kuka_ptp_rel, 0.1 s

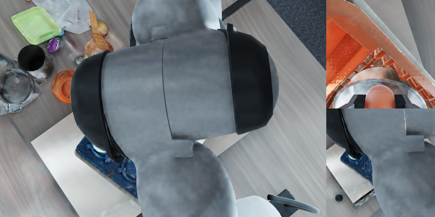R joints -12 27 -24 -143 10 143 29, 276 -242 111, -38 17 -91, -47 -88 3, 29. Camera 130 -9 1122, 14 -11 -98, -60 -80 0

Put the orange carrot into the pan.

GRIP(25.1)
